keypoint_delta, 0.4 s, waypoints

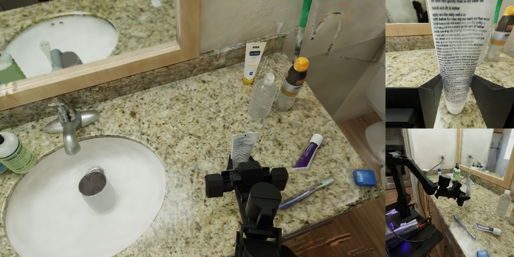R 111 674 321, -10 25 96, 100 0 10, 37. Camera 758, 0 85 52, 100 1 0

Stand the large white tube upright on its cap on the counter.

R501507501503499499493499499
